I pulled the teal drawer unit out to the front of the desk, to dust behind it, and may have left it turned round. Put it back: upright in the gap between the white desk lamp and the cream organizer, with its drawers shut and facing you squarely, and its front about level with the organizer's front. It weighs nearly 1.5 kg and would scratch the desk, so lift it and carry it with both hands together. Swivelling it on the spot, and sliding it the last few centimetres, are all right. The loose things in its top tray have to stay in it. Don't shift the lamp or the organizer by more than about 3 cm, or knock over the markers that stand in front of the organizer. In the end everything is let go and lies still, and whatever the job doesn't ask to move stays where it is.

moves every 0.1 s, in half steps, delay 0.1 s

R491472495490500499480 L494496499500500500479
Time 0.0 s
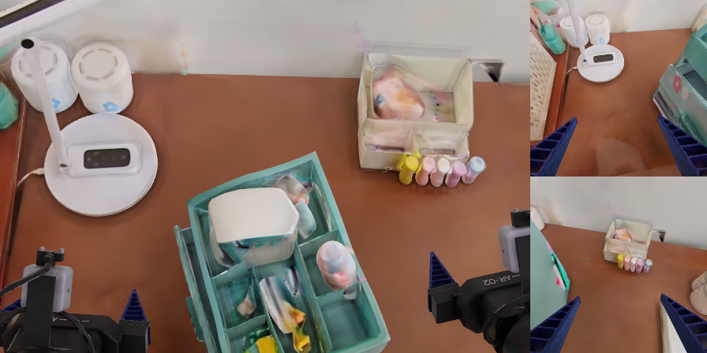C565 R560697320483555582597497522104e578696218 L448705309504561579600501494103e446697202

R479446489480498497480 L490490499500500500479
R482444499490498499489e534470588 L490490501500500500489e454490499
R488458500494498499495e545468565 L490490501500500500479e442486498
R489466492488496496500 L488490498500502502479
R483458494486498496500 L486490498500500500468
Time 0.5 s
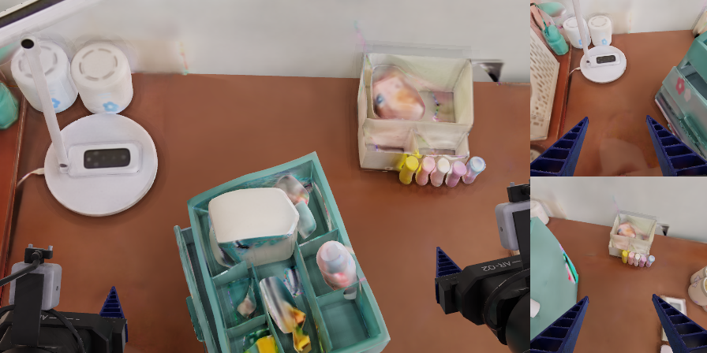C565 R557688317483565574597500523082e585688235 L446703309504561579600501494069e438695202

R487460494487498492500e629372585 L484488500500500500478
R472458486483496492500 L486486500502500500467e464486501
R458454480479496493500 L486486500502500502477e462486499
R467462487485498494500e517384563 L492494497500500502488
R462476484485498494500e495406552
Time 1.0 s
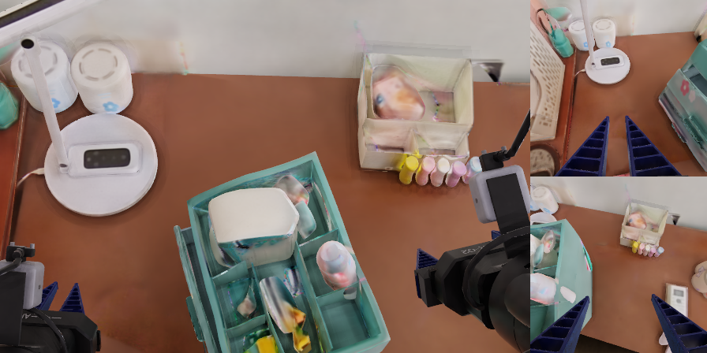C565 R549677313484577562597501525081e607658257 L443701308504561579600502494021e432693202

R445486474481498493500
R441486473483496494500
R439490471483496494500e456430542
R440492469483498494500e450432537
R439492471483498494500 Le488496500
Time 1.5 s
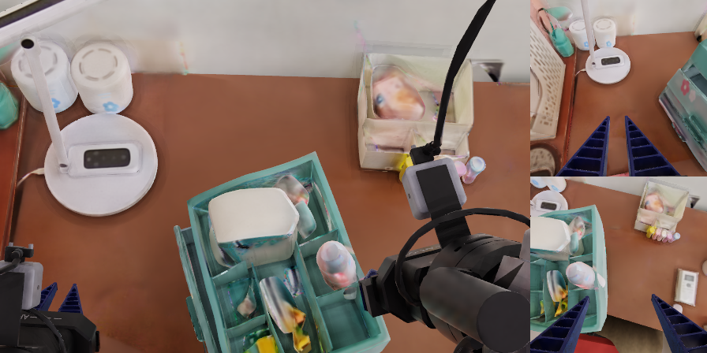C565 R535674306486587547596501527081e599639269 L442700308504561579600501494021e432693202

R437496471481498493500 Le488494500
R438500469479498493500e434456525
R443500472481498493500
R451510477479498493500
R458518480477498493500
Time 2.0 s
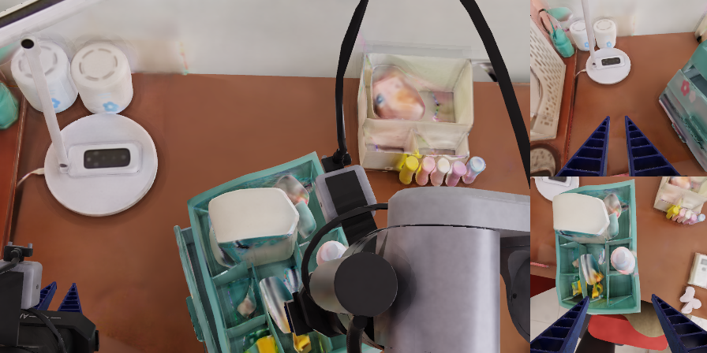C565 R519674298490595530596500529081e583628275 L442700308504561579600502494021e431693202

R466518483481498493500e461470505
R479512489489500494500e482464501
R488510496491500495500
R487514494488500496500
R485514492490500497500
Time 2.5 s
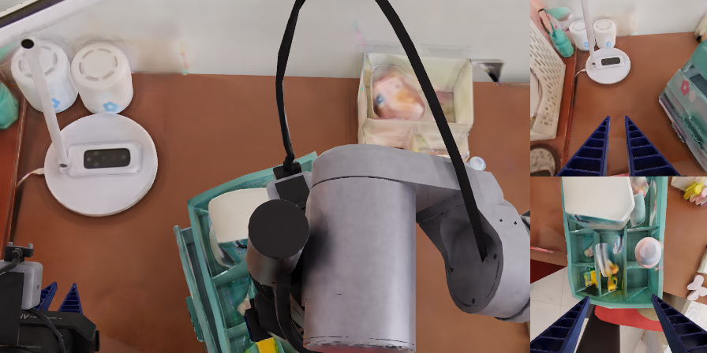C565 R512677294495599516595500531081e574624277 L442700308504561579600501494021e431693202

R489510494492500497500e490470499
R491508495492498497500e494460497
R498506502
R496508497494500497500
R493508495492500497500
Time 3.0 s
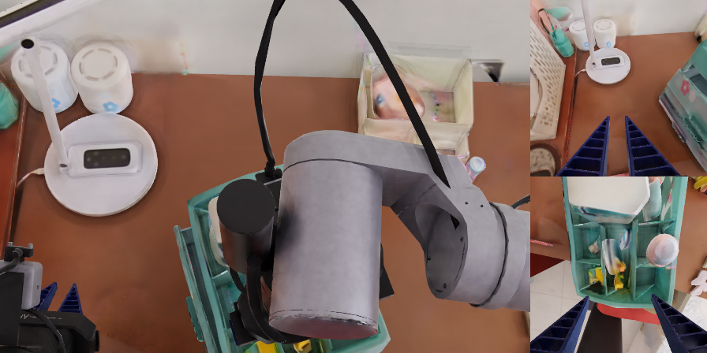C565 R509680292497599510595500532081e571620276 L442700308504561579600501494021e431693202

R492508497494500497500e490472497
R496504499e499470496
R503500507
hold
hold
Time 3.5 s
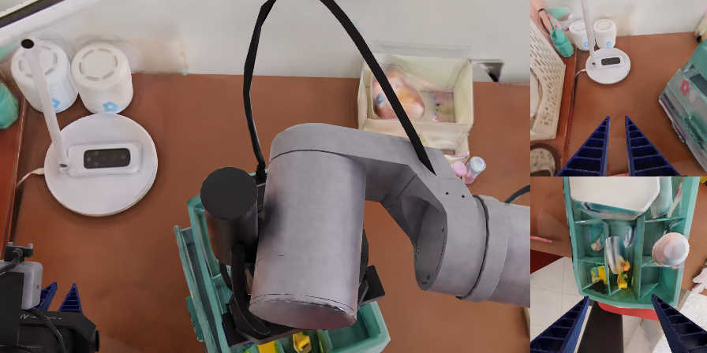C565 R508681292498600507595500532081e569617276 L442700308504561579600501494021e431693202

hold
R503522507
R506544513500498500500
R507556507
R504556499
R501546496e504508501
R501536496e502502500
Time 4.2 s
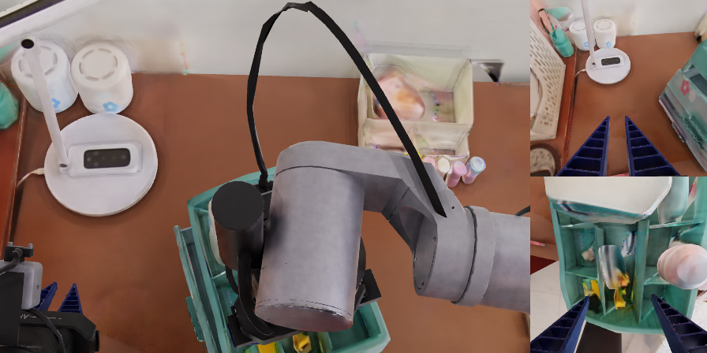C565 R508692294498600507595500533081e570621277 L442700308504561579600501494021e431693202

R502516500500498500460
R502506500500498500460
R502502500500500500460
R500502498500500500460
R500502498500500500460
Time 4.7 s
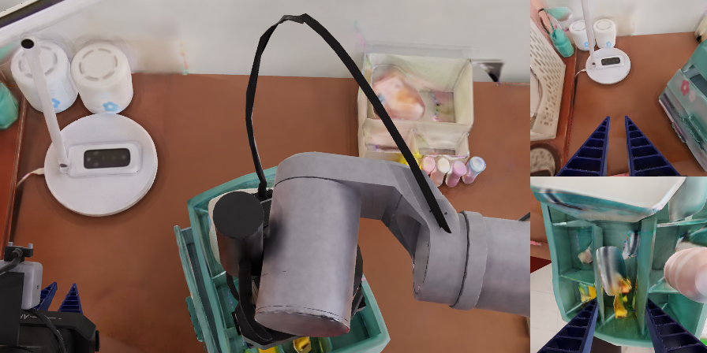C565 R509695293498600507594500533055e570622277 L442700308504561579600501494021e431693202

R502502498500500500460
R504494501500496500490
R508488501500490500490
R512488504500480500490
R513490506500472500490
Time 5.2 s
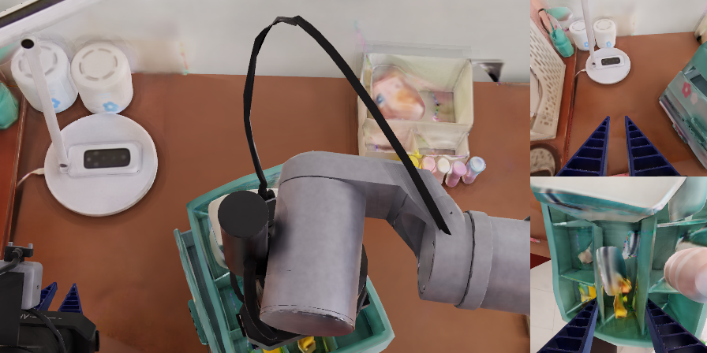C565 R510695294498600506592500539055e571621277 L442700308504561579600501494021e431693202

R513492510500468502490
R515494510502466502490
R514492512502466502490
R514492514500464502490
R512492516500464502490
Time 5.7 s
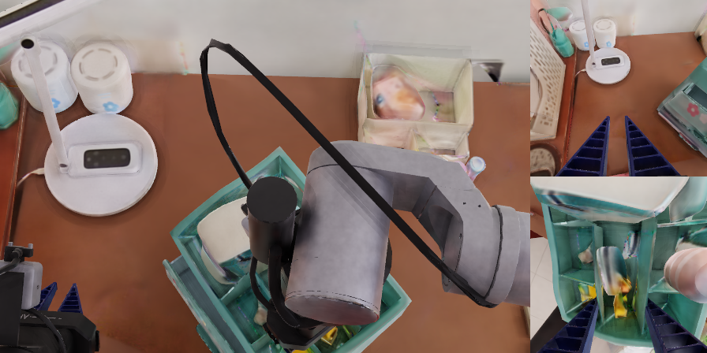C565 R515694296496600505576500565055e575622276 L442700308504561579600501494021e431693202

R512492518502466502490
R509492520502466502490
R509492521502466502490
R509492521500466502490e506488499
R509492521500466502490e504488499
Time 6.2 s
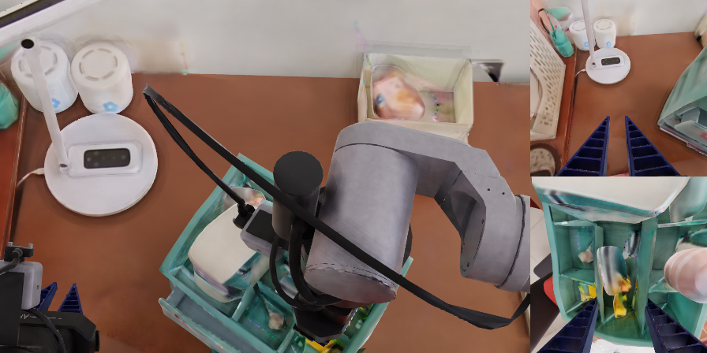C565 R519694300494600503550500586055e578622276 L442700308504561579600501494021e431693202

R507492523502466500490
R505494525502466500490
R505494525502466500490
R505494523500466502490
R501494522500466502490
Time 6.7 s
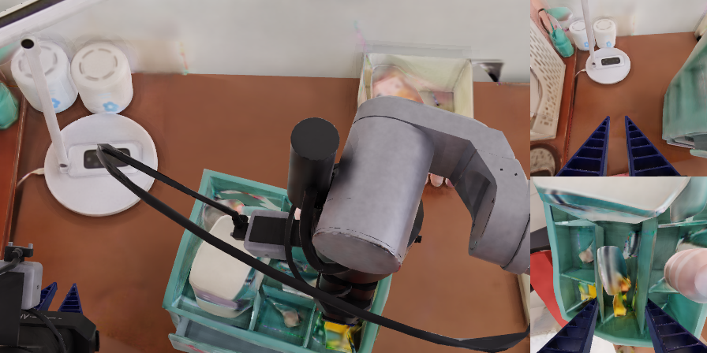C565 R521694306494600501520500598055e578621276 L442700308504561579600501494021e431693202

R499494524500466502490
R495492520502472502490
R496492516502480500490
R496498512502488500490
R497502506
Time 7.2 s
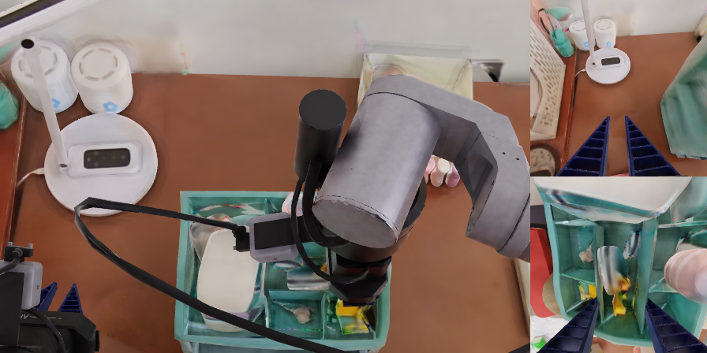C565 R522694310493600499495501600055e577622276 L442700308504561579600501494021e431693202

R497502504502500502521
R497500504502500502521
R498500502500500500517
hold
hold
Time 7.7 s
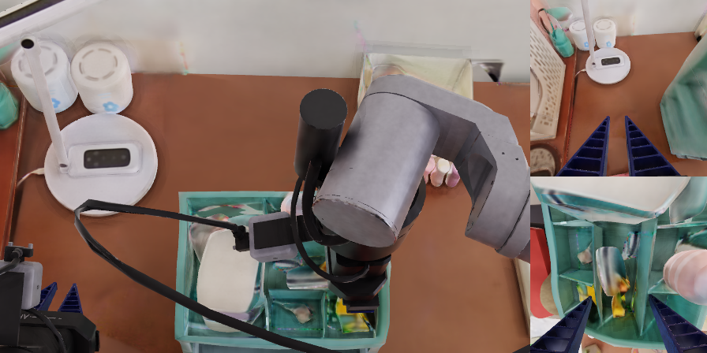C565 R521695311493600499494500600074e577622276 L442700308504561579600501494021e431693202

hold
hold
R500468500
R500438500
R497424504
R499454504
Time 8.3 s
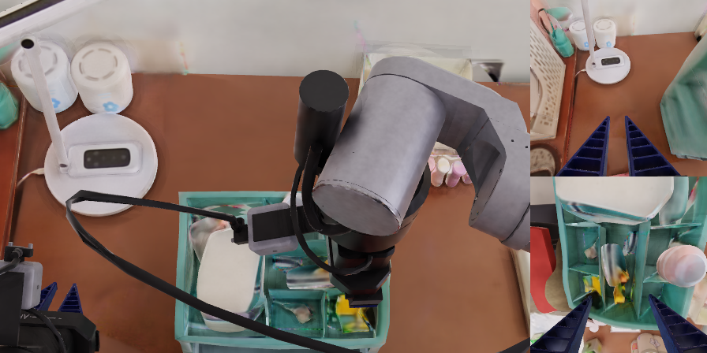C565 R521687311493600499494501600074e577619276 L442700308504561579600501494021e431693203

R501482504507514507480e525474492 L513494496498500500500
R508498501512528512480e552480489 L527488492494500499500
R512500500516532512469 L535480493
R509504495514530514479 L537478493496502499500
R508502497514530514483 L538482491
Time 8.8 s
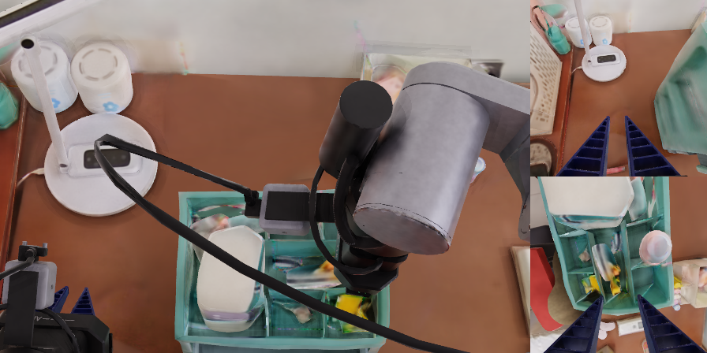C565 R522682312485598511515491599040e585614273 L447699306504564577600501494021e431693206

R508500497514532514493 L537478493496502499500e491490533
R507500495514530514500 L536482491e487488536
R507502497514530514500 L533480495498502502500
R507502497514530514500 L535482493496502501500
R509502495514530512500 L537480493496502499500
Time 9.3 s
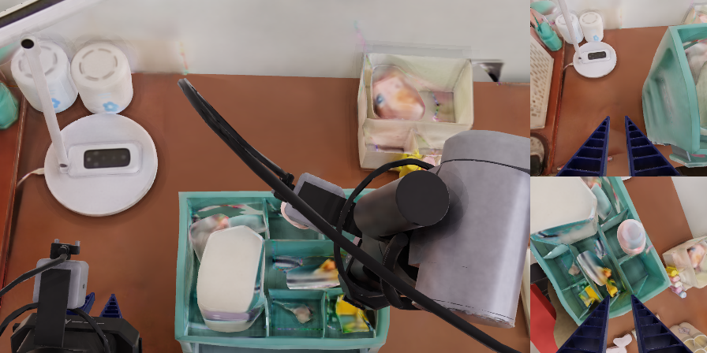C565 R524682312478593530546482587029e596613269 L456695304504567574600501493021e431691214

R509504495514532512500e523512491 L531482494496500499500e486482538
R509504495514532514500e521516493 L523486495e475476533
R507502495514530514500 L514488498
R507500495514530514500 L514492498498502500500
R509502495514530512500 L514492498e468472524
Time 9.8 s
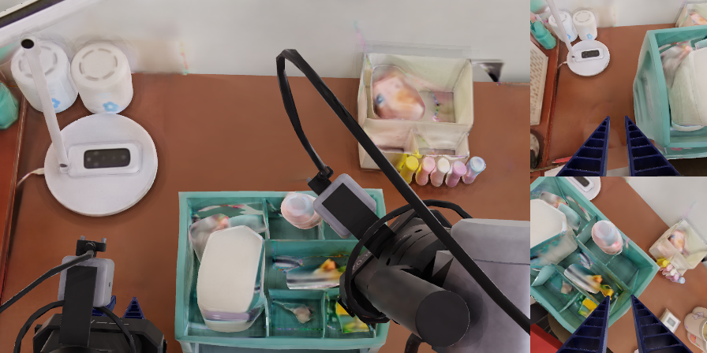C565 R526681313479584550572479566029e601615267 L462692302505569572600500493021e428687222

R511504495512532512500 L512492498e454460528
R509506493512530514500 L514490498497502504500
R509504495514530514500 L517490496
R509504493514530512500 L516490498
R507504495512530512500 L517490496498500500500e467450534
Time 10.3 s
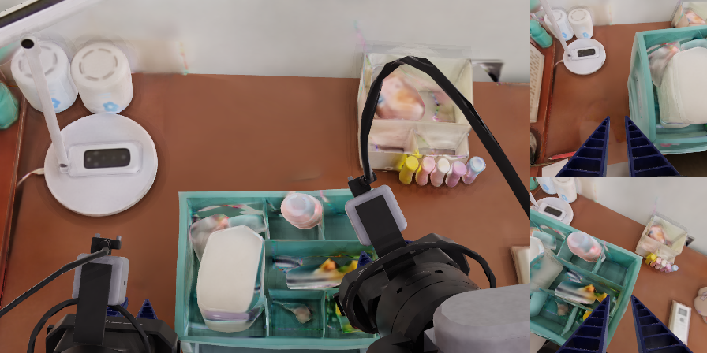C565 R529681313486574566591483538029e600617268 L466690301505571570600500493021e421679229

R507506495512530512500e473526516 L521488495e466442540
R509504495514532512500e469524518 L519486497498502502500
R507504493512530512500 L523488495
R507504497510524512500 L518488499498500502500e487450536
R504504499509518509500 L514490498e486452530
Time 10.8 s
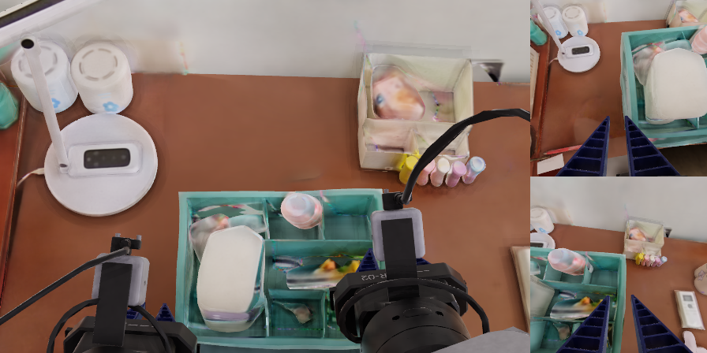C565 R531680313499563577599492508029e593622272 L471688299506573568600499493021e416669236

R505504497505514505500e475480507 L510490501
R503502496503512505500e475468505 L510494499
R504498501506512503500 L510494497498500500500e494468517
R504502501506512503500 L512492498e491460521
R504502501505512505500 L508490503
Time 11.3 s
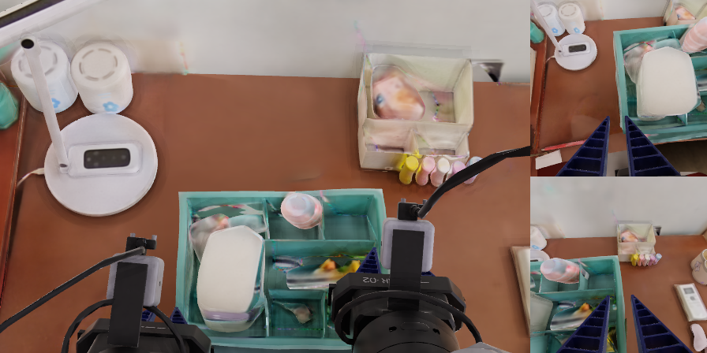C565 R532681312506559580600498494029e588620274 L474686298505574567600499493021e414660242

R504502499503510505500e480470501 L508496501
Re486466500 L504498501e495478507
R499498504 Le493478505
R500502502 L499496504
hold
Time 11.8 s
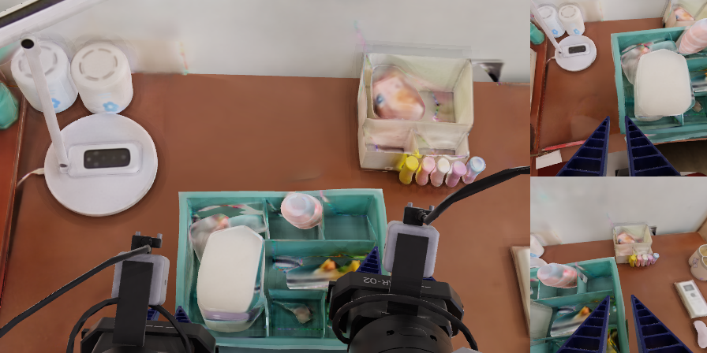C565 R533681312509557581599500489029e585617274 L475686298505574567600500493021e413656244

hold
hold
hold
hold
hold
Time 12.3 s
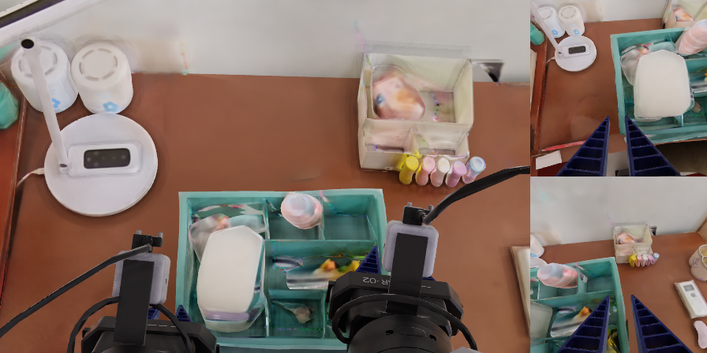C565 R533681312509557581599500489029e585617274 L475685298505574567600500493021e413656244

hold
R500522500500496500500 L506520501498496500500
R500542502500494500500 L514542504498492500500
R504550499 L512550504e502498502
R502542500500496498500e490500503 L503550505e488486496
R502532502e486488502 L499534508
R502522502 L501526504
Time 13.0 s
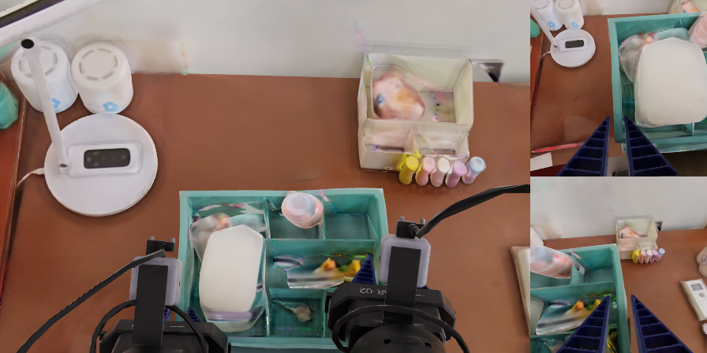C565 R532690313506557582600500493029e584620275 L477695300503574567600500496020e414656244

R502512502500500500472 L502514502498500500479
R500504500498500500472 L502506500498500500480e495488503
R500500500500500500485 L500502498500500500490e495486503
R498500500500500500489 L500502498500502500490
R498500500500500500489 L500502498500502500490
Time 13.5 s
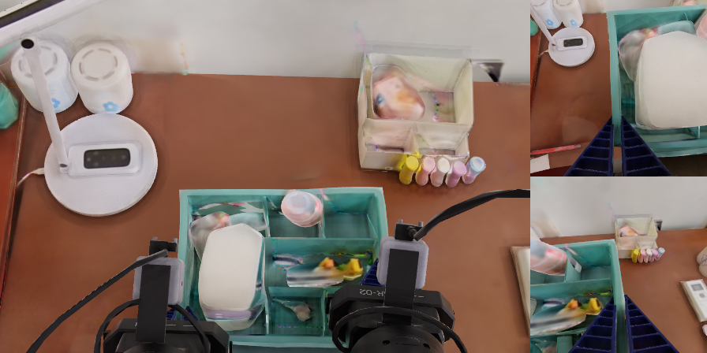C565 R533692313506557582600500493012e583619275 L477697301503574567600500496010e413655244

R498500500500500500489
R498488500 L500490498
R498476500504500501490 L500478498502500500490
R498456514506500501490 L500460512
R497442532508500501490e506446489 L502446531508500499490e495448520
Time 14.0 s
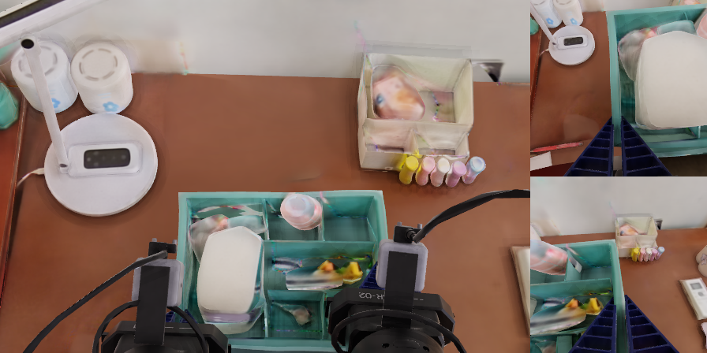C565 R533691312506558581600499493012e583618275 L477695300502575566600500496010e413654245

R496454528508500503490e501456490 L500458528508500499490e494454515
R498476514506500503490 L500480514
R499492504 L502494502
R499490506 L501492504
R497490506 L501492504
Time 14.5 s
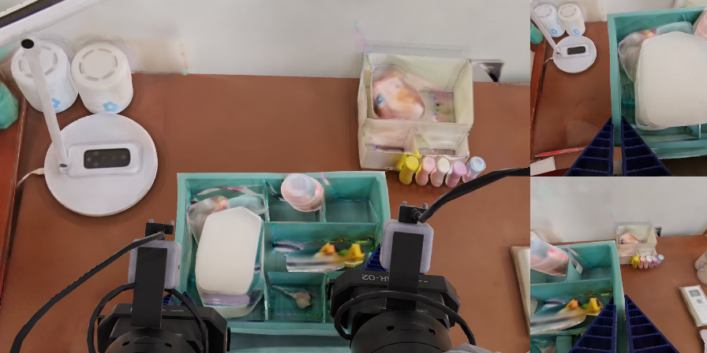C565 R533685315506556582600500493012e584612273 L477690303502574567600500496010e413648247

R497490506 L501492504
R499490506 L501494504
R497492504 L502496502
R497494504
R498496502
hold
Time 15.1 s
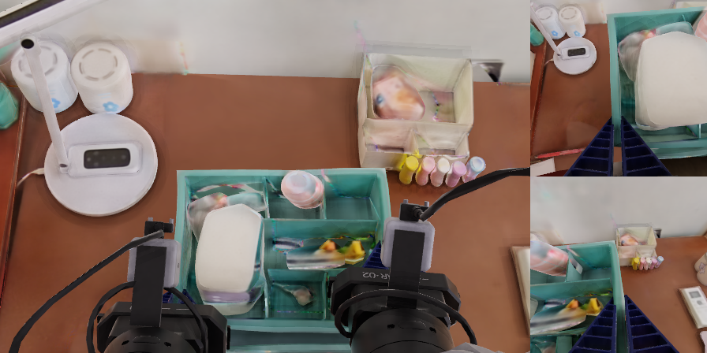C565 R533684316506555583600500493012e584612273 L477689303503573568600500496010e413648247

hold
R495498523 L497500520
R490498543502498500490 L492500539502498500490
R487498561 L490498557
R488502567502496500490 L489500563502496500490e505484511
R489504563 L492502559e507486511
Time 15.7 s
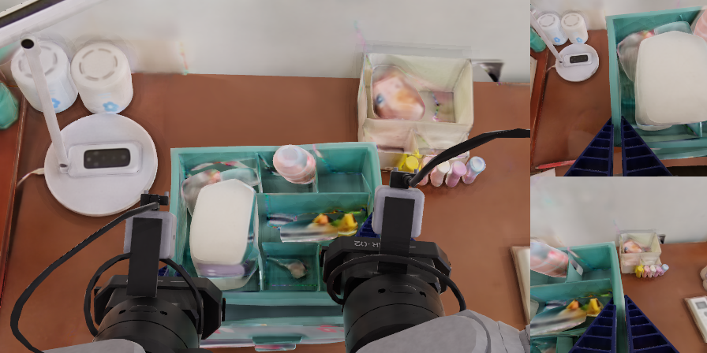C565 R531684325505554584600500494012e584612273 L475689312502572569600500497010e413647248

R489504563 L491502561502496500490
R488506567500498500490 L491502563
R490504569502498500490e497524506 L490500567502496498490
R493506548e499524504 L494500546
R493506548500498502490 L493500548
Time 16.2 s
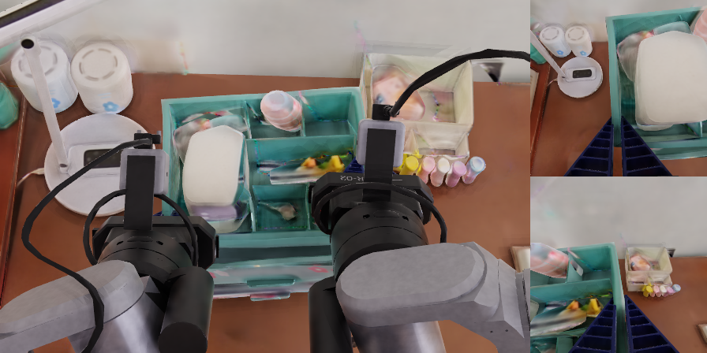C565 R528683342503552585600500497012e583615274 L472689327500571570600500500010e416645251

R492506559 L491502561
R490502569502498500490 L490500571502498500490
R494504546 L494502546
R494506546 L493502548
R494508560 L493502562502498500490
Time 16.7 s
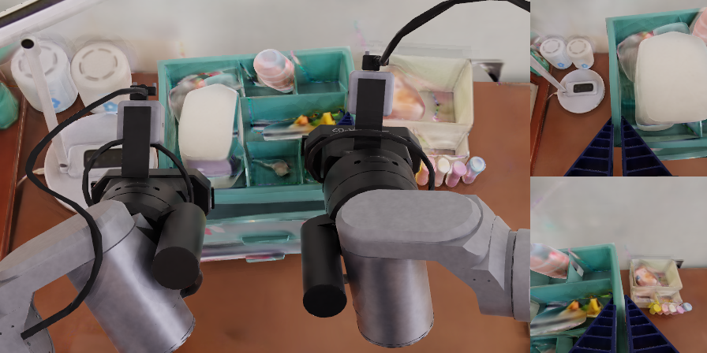C565 R526683357501551586600500498012e580618275 L471689341499570571600500501010e420645254

R492504570502500500490e475532507 L492500572e537510521
R496504544e485528504 L495500548e528510514
R496508544 L495502548
R494508560 L495504562502500500490
R494506558 L494502560
